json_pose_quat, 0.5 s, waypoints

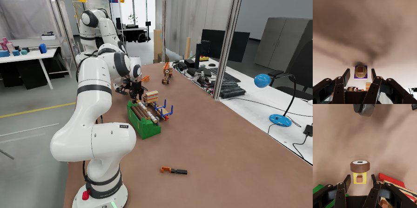R 303 138 66, -1 -3 -100, 86 51 -2, 56. L 330 414 22, 56 43 -71, -62 78 -1, 56. Camera 53 -936 716, 30 79 -53, 93 -36 0
{"right": {"position": [0.303, 0.138, 0.066], "rotation": [0.004, 0.495, 0.868, -0.016], "gripper": 0.056}, "left": {"position": [0.330, 0.414, 0.022], "rotation": [0.361, -0.305, 0.873, 0.123], "gripper": 0.056}}

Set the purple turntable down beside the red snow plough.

{"right": {"position": [0.298, 0.141, 0.061], "rotation": [-0.010, 0.499, 0.867, -0.007]}, "left": {"position": [0.330, 0.415, 0.023], "rotation": [0.362, -0.304, 0.873, 0.123], "gripper": 0.055}}
